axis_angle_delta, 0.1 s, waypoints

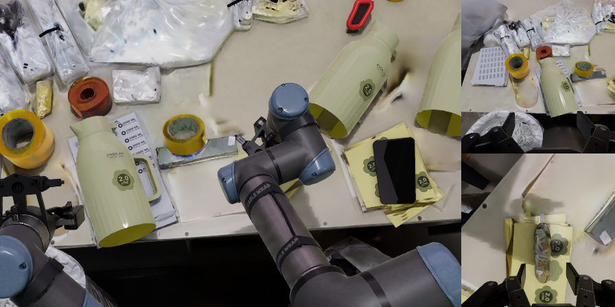R 562 -171 90, 0 1 -100, 73 69 1, 60. L 371 285 439, 50 4 -87, 2 -100 -4, 88. Camera 41 -20 1615, 33 -3 -94, -8 -100 0

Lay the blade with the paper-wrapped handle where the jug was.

right position: -0.2 0.0 -3.1; rotation: -0.57 -0.04 -0.82 0.4; gripper: 6.0
left gripper: 8.8
